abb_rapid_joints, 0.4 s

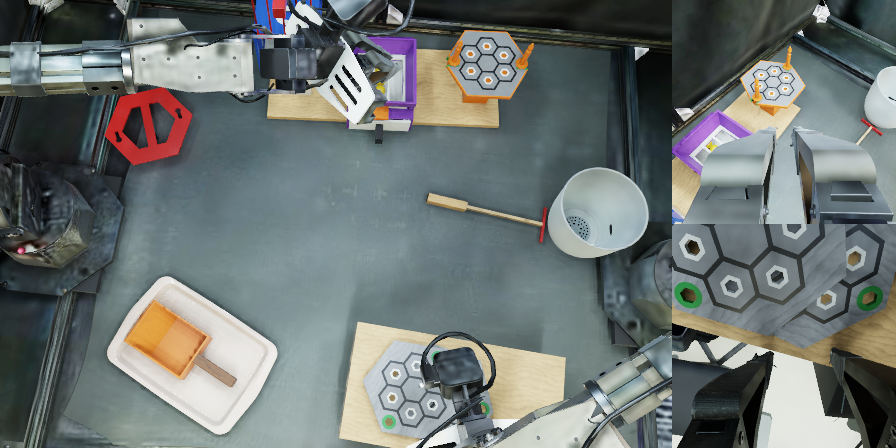R joints 38 14 4 -1 71 112, -262 -145 112, 0 0 -100, 28 -96 0, 42. L joints 14 -3 12 35 31 -49, 180 -7 278, 46 -69 -56, -79 -60 10, 9. Camera -225 24 916, 29 2 -96, 10 -99 1
T_ROB_R: MoveAbsJ [37.8,13.7,3.9,-0.6,71.1,111.8], vmax, fine, tool0;
T_ROB_R: g_MoveTo 42.0;
T_ROB_L: MoveAbsJ [13.8,-3.4,11.9,34.5,30.5,-48.8], vmax, fine, tool0;
T_ROB_L: g_MoveTo 9.0;

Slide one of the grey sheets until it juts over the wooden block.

T_ROB_R: g_MoveTo 42.2;
T_ROB_L: MoveAbsJ [12.3,-4.0,2.4,36.2,55.5,-55.9], vmax, fine, tool0;
T_ROB_L: g_MoveTo 0.0;
